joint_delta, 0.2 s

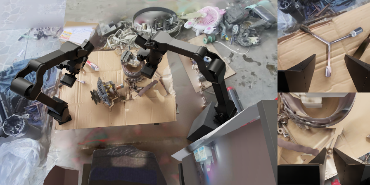R joints -10 123 106 -69 1 -9, 252 -52 76, 5 5 -100, 90 -45 2, 9. L joints 37 84 52 -64 -21 -99, 214 361 67, 8 37 -93, 94 -32 -5, 50. Camera -282 12 990, 39 1 -92, 1 -100 -1

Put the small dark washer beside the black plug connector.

R467501517488504473491 L500500500500500500501
